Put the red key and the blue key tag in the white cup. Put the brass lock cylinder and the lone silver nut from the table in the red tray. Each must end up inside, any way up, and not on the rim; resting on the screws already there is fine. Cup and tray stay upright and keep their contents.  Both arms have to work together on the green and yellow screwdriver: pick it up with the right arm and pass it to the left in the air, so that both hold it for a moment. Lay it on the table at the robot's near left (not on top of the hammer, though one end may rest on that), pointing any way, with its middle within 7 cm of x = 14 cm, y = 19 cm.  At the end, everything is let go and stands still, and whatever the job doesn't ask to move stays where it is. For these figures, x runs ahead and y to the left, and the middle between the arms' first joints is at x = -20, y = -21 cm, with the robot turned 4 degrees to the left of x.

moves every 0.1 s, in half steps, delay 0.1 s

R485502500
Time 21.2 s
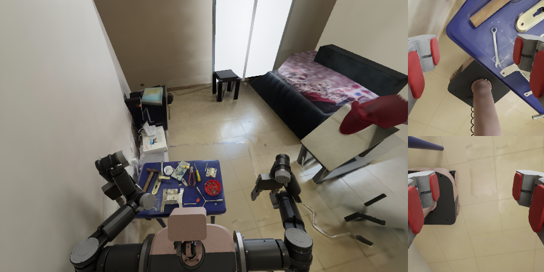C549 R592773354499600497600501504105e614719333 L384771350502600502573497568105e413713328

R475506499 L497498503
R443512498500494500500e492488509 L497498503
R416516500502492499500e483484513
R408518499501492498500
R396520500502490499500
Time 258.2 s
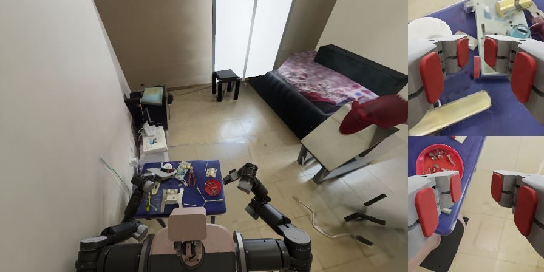C549 R541772383485594532592501539048e578729334 L435803418533576556587498451027e394754309

hold
hold
hold
hold
hold
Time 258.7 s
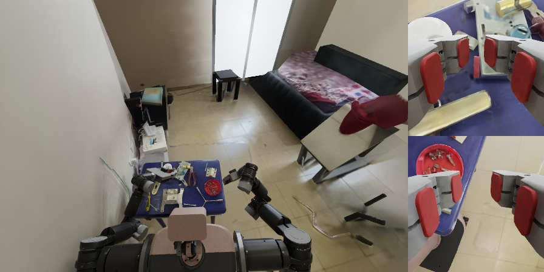C549 R541772383485594532592501539042e578729334 L435803418533576556587498451025e394754309

R500498500500500500505
hold
hold
hold
hold
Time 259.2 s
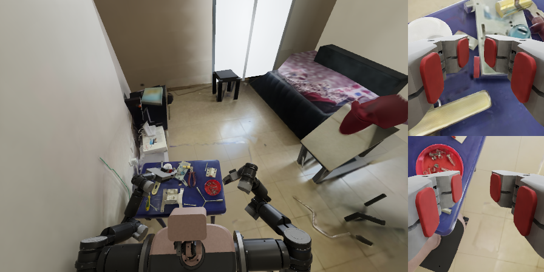C549 R541772383485594532592501539048e578729334 L435803418533576556587498451027e394754309

hold
hold
R500500500500500500505
hold
hold
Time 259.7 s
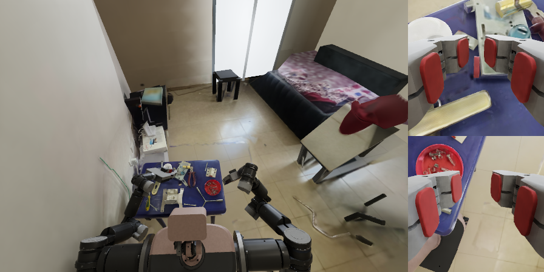C549 R541772383485594532592501539045e578729334 L435803418533576556587498451026e394754309

R500500500500500500505
hold
hold
hold
hold
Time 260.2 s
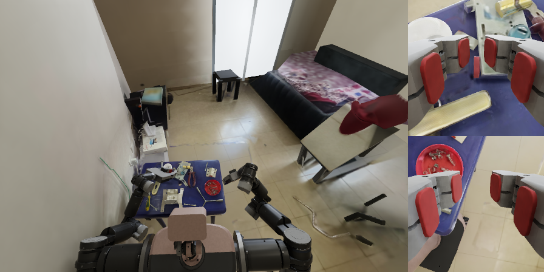C549 R541772383485594532592501539049e578729334 L435803418533576556587498451027e394754309

hold
hold
R500500500500500500505
hold
hold
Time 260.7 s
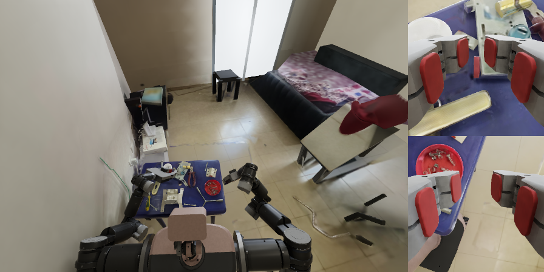C549 R541772383485594532592501539045e578729334 L435803418533576556587498451026e394754309

L500500500500500500483
L500502500500500500484
hold
L500502500500500500505
L500502500500500500507
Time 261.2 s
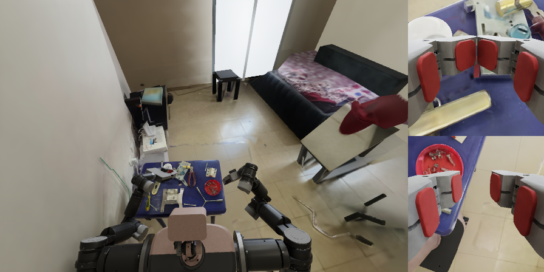C549 R541772383485594532592501539047e578729334 L435803418533576556587498451004e394754309

hold
L500502500500500500507
R500500500500500500506
L500500500500500500505
L500500500500500500505
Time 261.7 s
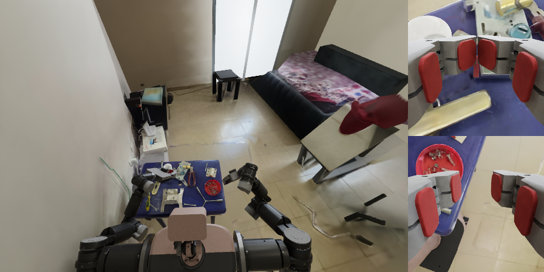C549 R541772383485594532592501539046e578729334 L435803418533576556587498451005e394754309

L500500500500500500505
L500500500500500500505
L500500500500500500506
L499500498500500500506
hold
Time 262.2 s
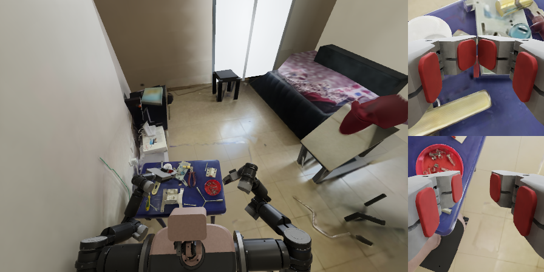C549 R541772383485594532592501539049e578729334 L435803418533576556587498451006e394754309

L500500500500500500505
L500500500500500500506
R500500500500500500505 L500500500500500500505
L500500500500500500505
L500500500500500500505
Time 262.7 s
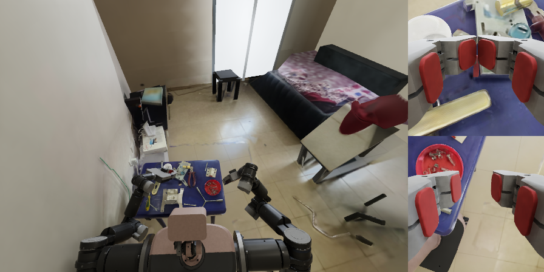C549 R541772383485594532592501539043e578729334 L435803418533576556587498451004e394754309

L500500500500500500507
hold
L500500500500500500506
hold
R500500500500500500505
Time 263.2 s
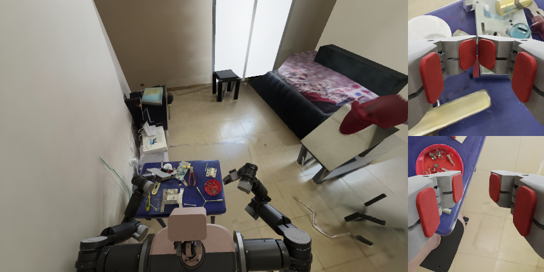C549 R541772383485594532592501539048e578729334 L435803418533576556587498451006e394754309

L500500500500500500505
hold
hold
hold
hold
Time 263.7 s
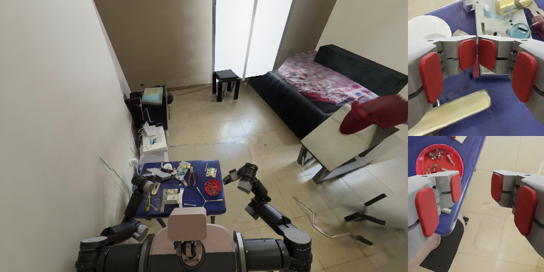C549 R541772383485594532592501539046e578729334 L435803418533576556587498451006e394754309

hold
R500500500500500500505
hold
hold
R500500500500500500505
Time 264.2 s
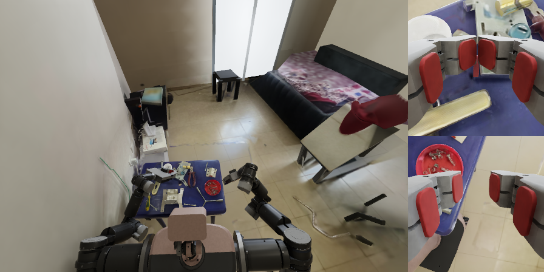C549 R541772383485594532592501539048e578729334 L435803418533576556587498451006e394754309

hold
hold
hold
hold
hold
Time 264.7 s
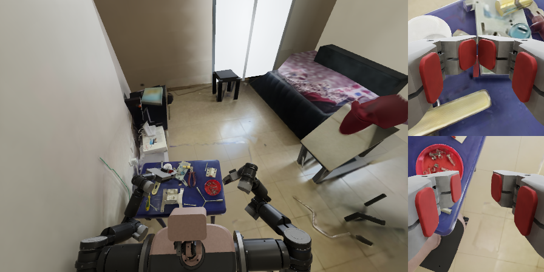C549 R541772383485594532592501539046e578729334 L435803418533576556587498451006e394754309

hold
R500500500500500500506
hold
hold
hold
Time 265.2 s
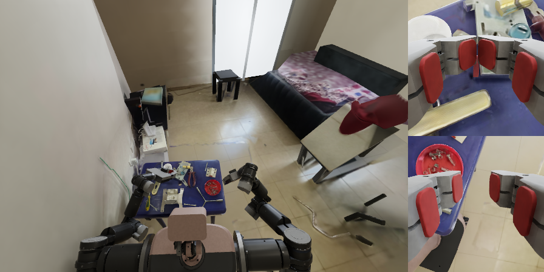C549 R541772383485594532592501539048e578729334 L435803418533576556587498451006e394754309

hold
hold
hold
hold
hold
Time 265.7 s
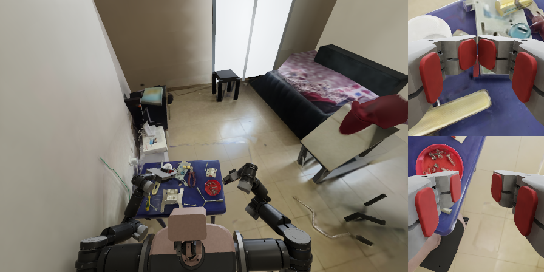C549 R541772383485594532592501539047e578729334 L435803418533576556587498451006e394754309

L500500500500500500517
R500500500500500500505 L498500501500500500517
L498498501500500500505
L500500500
R500500500500500500505
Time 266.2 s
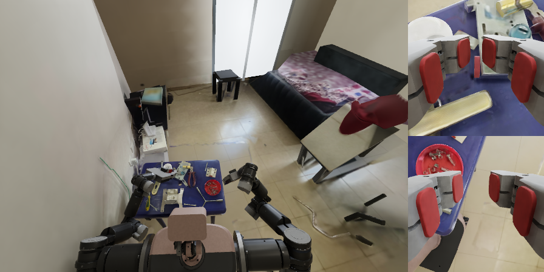C549 R541772383485594532592501539048e578729334 L435803418533576556587498451020e394754309

hold
L500502500
hold
hold
L500502500
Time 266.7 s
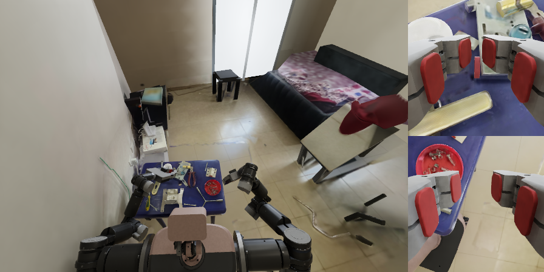C549 R541772383485594532592501539046e578729334 L435803419533576556587498451021e394754309

hold
R500500500500500500506
hold
hold
R500500500500500500505
